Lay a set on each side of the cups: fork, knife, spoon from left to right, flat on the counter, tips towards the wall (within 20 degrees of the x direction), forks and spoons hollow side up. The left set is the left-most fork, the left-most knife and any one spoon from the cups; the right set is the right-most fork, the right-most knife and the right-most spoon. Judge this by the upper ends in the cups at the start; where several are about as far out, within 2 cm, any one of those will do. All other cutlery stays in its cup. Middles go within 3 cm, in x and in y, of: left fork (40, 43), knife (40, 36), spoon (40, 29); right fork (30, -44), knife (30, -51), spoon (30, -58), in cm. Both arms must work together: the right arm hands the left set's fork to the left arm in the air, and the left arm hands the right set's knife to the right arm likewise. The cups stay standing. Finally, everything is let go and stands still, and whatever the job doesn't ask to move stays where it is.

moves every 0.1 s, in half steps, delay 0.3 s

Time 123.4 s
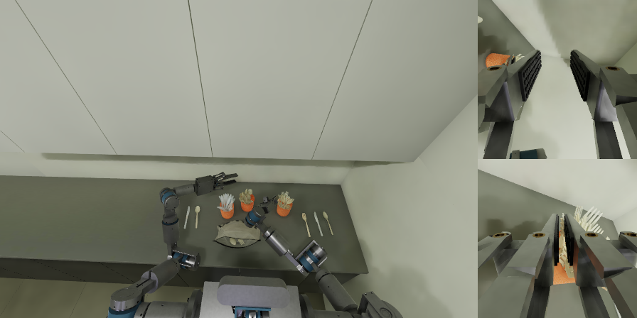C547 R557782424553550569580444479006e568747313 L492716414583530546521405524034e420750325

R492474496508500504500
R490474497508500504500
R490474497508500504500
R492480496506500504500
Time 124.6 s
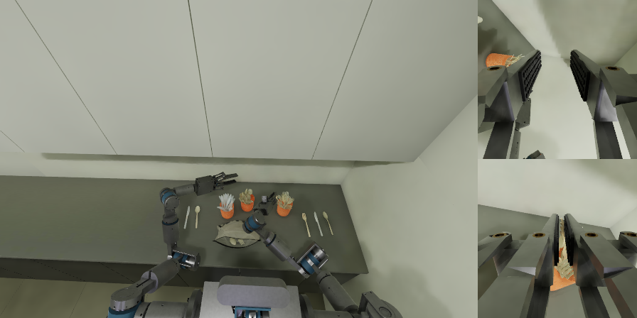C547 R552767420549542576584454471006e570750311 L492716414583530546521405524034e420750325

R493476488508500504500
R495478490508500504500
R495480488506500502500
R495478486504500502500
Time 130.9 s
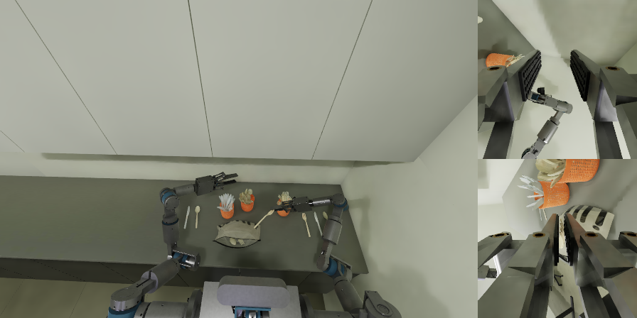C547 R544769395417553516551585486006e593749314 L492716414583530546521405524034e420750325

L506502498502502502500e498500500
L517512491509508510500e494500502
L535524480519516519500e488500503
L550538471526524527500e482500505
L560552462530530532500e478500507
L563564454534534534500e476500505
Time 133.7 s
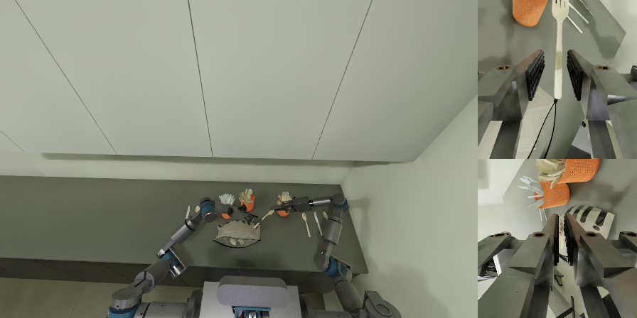C547 R544769395417553516551585486006e593749314 L523769379573568510550457424027e407749328

L506504500
L504504502500500500493
L504506500500500500493
L504504500
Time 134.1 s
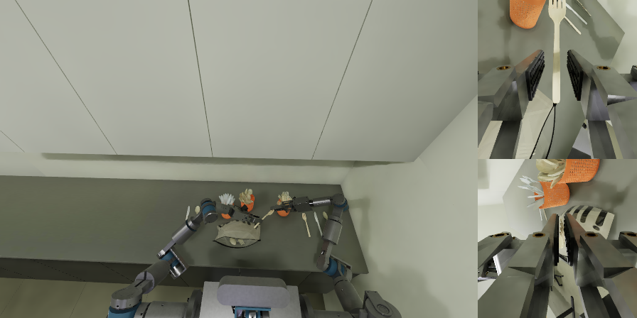C547 R544769395417553516551585486006e593749314 L525770380574567510549458424027e408750328

L504504500
L504502500
L504502500
L504504502
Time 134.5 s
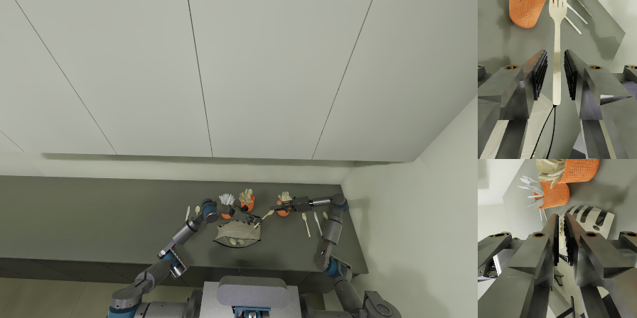C547 R544769395417553516551585486006e593749314 L526771380574567510549457424020e408750328

L504504502
L502504500
L504502500
L504502500e494494506
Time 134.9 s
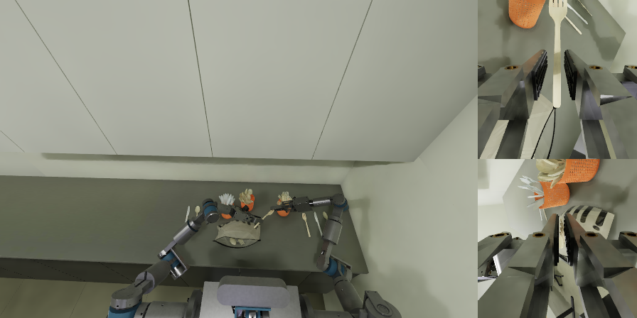C547 R544769395417553516551585486006e593749314 L526772380574567510549458424020e409750327

L504502500e494494506
L502504502
L500502500500500500493
L500500500500500500493
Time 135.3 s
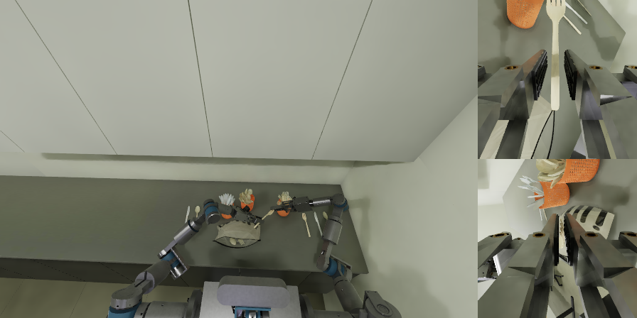C547 R544769395417553516551585486006e593749314 L527772380574567510548458423020e409750328

L500500500500500500489
L500500500500500500492
L500500500500500500494
L500500500500500500495
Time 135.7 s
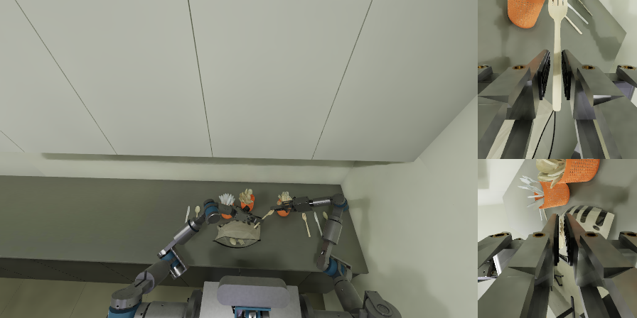C547 R544769395417553516551585486006e593749314 L527773380574567510549458424011e408749328

L500500500500500500495
L500500500500500500495
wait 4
R500500500500500500525
R500502498500500500525
R500500500500500500519
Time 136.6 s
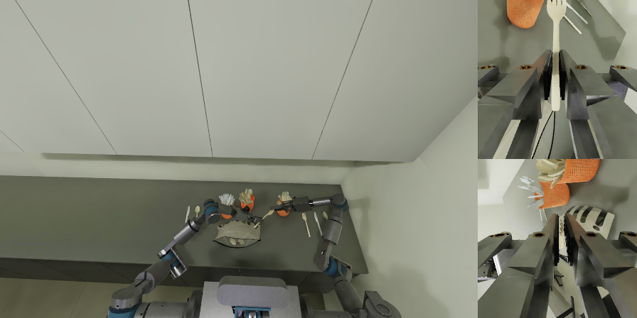C547 R544769395417553516551585486006e593749314 L528773380574567509548458423007e408749328

R500500500500500500505
hold
hold
hold
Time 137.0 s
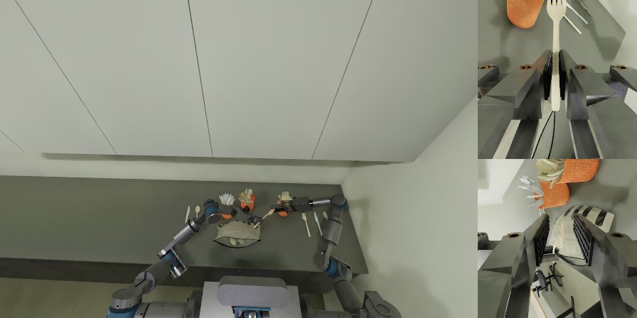C547 R544769395417553516551585486028e593749314 L528773380574567509548458423007e408749328

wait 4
R524486497e514494505
R567456488e539482516
R577450485e543480515
R540474494e523488509
R510496499
hold
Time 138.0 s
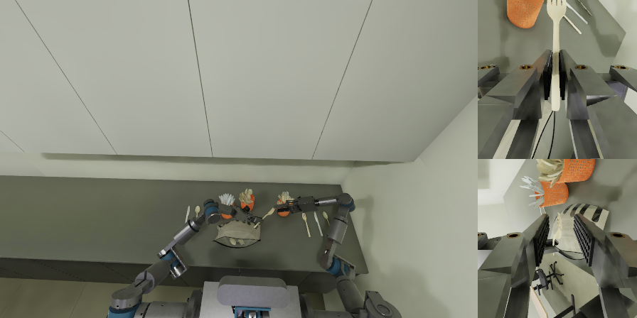C547 R552764393417553516551585485029e597748315 L528773380574567509548458423007e408749328

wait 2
L469492526500494504494e492492506
L389468583499478510494e467480516
L302436632499462516494e441464526
L256412639501454518494e429454526
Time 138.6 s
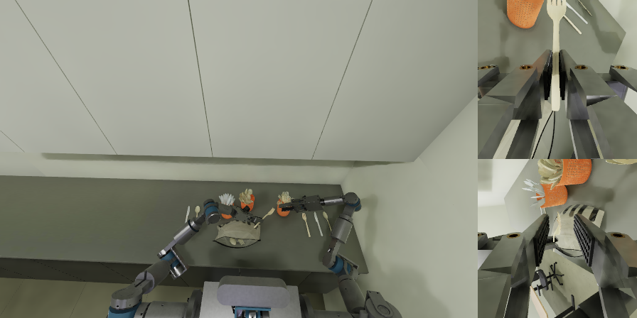C547 R556762393417553517551585485029e600747316 L527773380573567510549458424007e407749328

L272410606503456514494e437458520
L339434562502468508494e457472511
L437474522500488502494e482488505
L490496505
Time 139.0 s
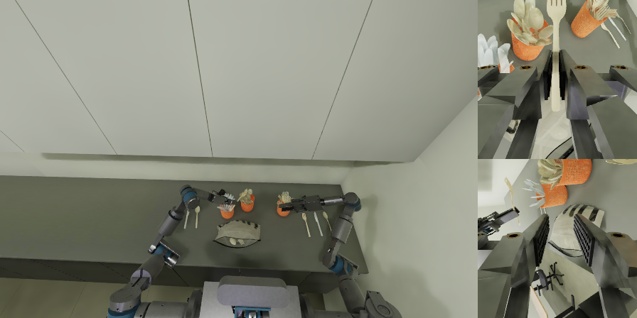C547 R556762393417553517551585485029e600747316 L486759405560575528572464441007e397742333

hold
hold
hold
L486514505500496502494e498508492
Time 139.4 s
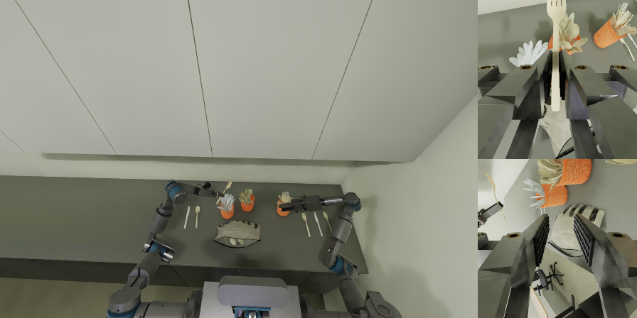C547 R556762393417553517551585485029e600747316 L471753410555576534579466448007e392740333

L445552519498484504494e486534471
L390604529496468508494e474562441
L335646526497458514494e463582412
L296666506497452522494e457588390
L270668480498450528494e455580377
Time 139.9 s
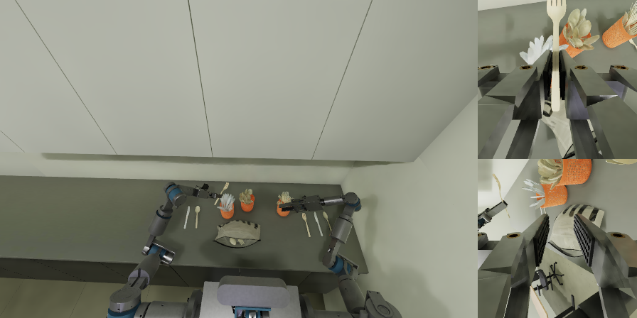C547 R556762393417553517551585485029e600747316 L463761413551577538583468455007e390744329

L265652454498456532494e454564373
L284620439496464532494e461546384
L328582440498472528494e471528410
L395546458499484518494e481516443
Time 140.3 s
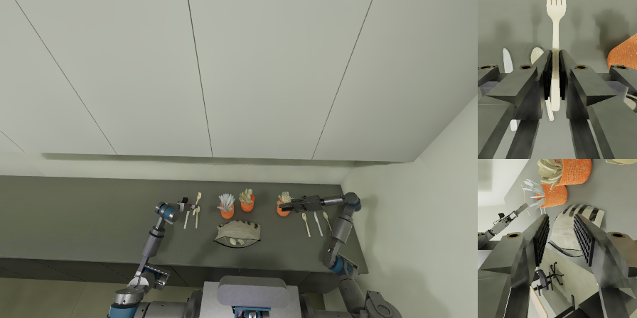C547 R556762393417553517551585485029e600747316 L420793412521584550598483486007e382760307

L461518480498494508494e493504478
L494502496
hold
hold
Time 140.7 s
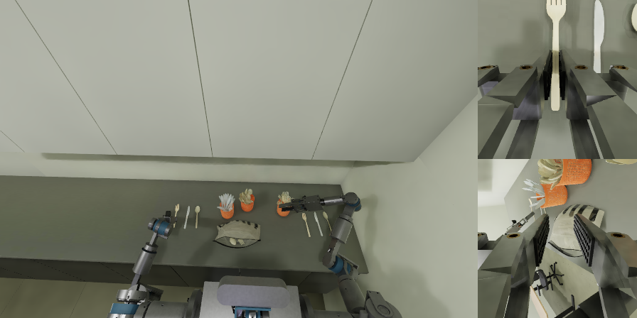C547 R556762393417553517551585485029e600747316 L390808403498586550600500503007e376766290

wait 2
L498512500
L500524500
L500528498
L500526498
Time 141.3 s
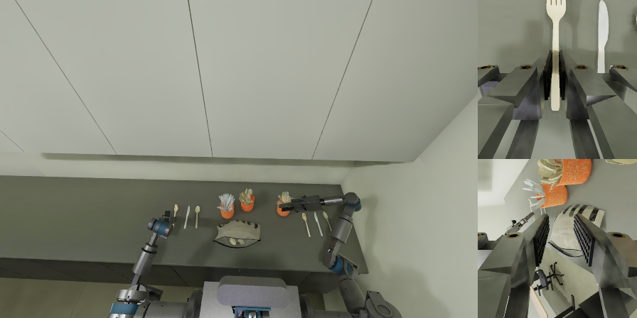C547 R556762393417553517551585485029e600747316 L389808403498586551600500504007e376766290

L500522500
L500512500500500498520
L500504500500500498520
L500500500500500500516
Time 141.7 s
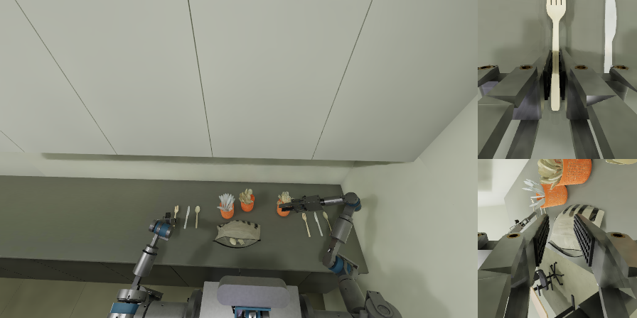C547 R556762393417553517551585485029e600747316 L389813403497586551600501504007e377767288

hold
hold
hold
hold
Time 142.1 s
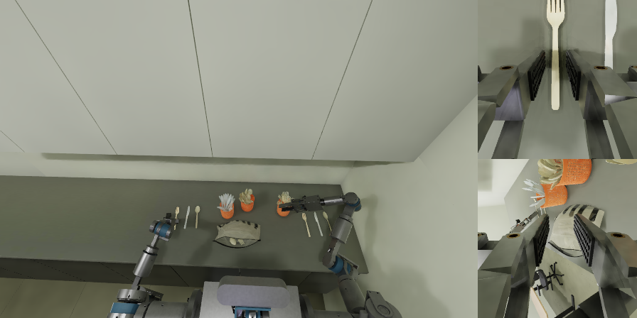C547 R556762393417553517551585485029e600747316 L389815403498586550600500504024e377767287

L500488500
L500476500
L500470500
L500470500
L500472502e509500511
L500472500e511500513
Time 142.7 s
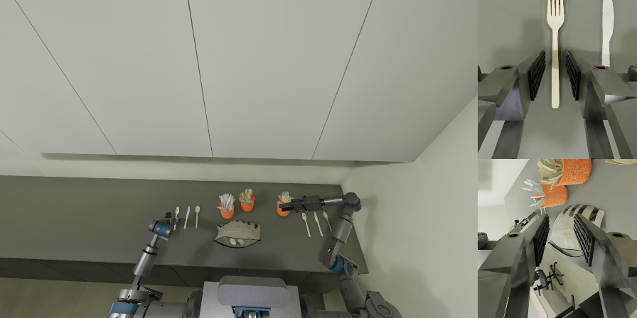C547 R556762393417553517551585485029e600747316 L389812402498586550600500504024e377767289

L500472500
L500472500
L500482502
L500494502
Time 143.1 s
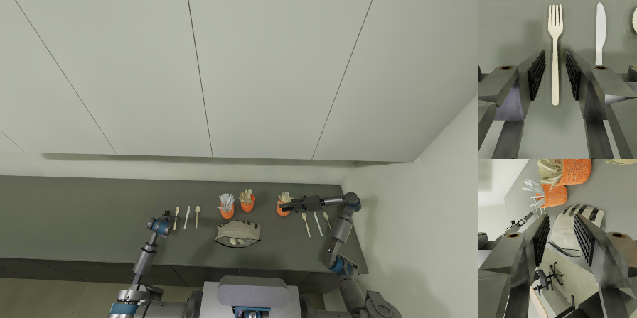C547 R556762393417553517551585485029e600747316 L389806402498586550600500504024e377766291

hold
hold
hold
hold
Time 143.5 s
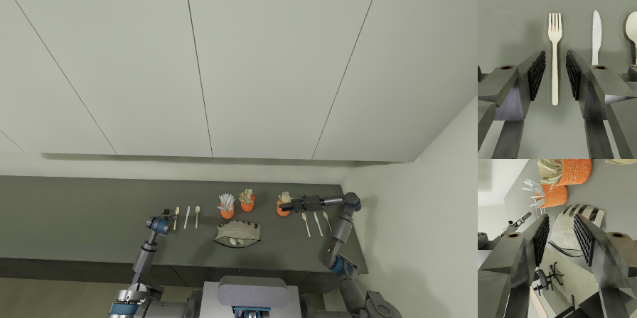C547 R556762393417553517551585485029e600747316 L390803403498586551600500504024e377766293

hold
hold
hold
hold
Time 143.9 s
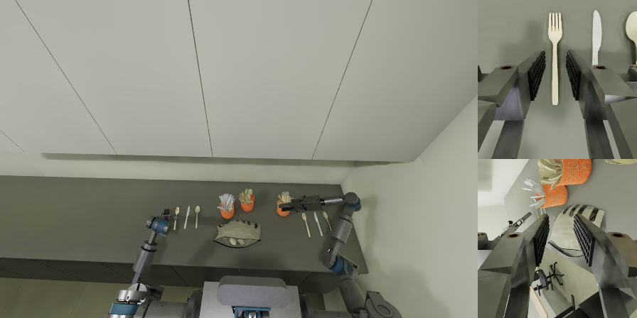C547 R556762393417553517551585485029e600747316 L389803403498586551600500504024e377766293

hold
hold
hold
hold
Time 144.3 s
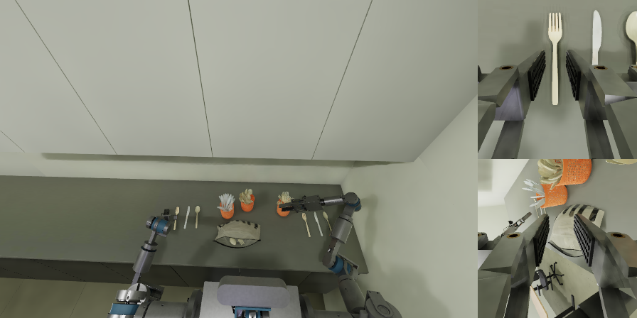C547 R556762393417553517551585485029e600747316 L389803403498586551600500504024e377766293

hold
hold
hold
hold
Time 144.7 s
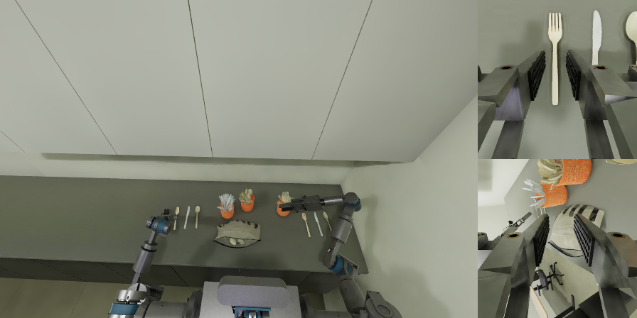C547 R556762393417553517551585485029e600747316 L389803403498586551600500504024e377766293

done
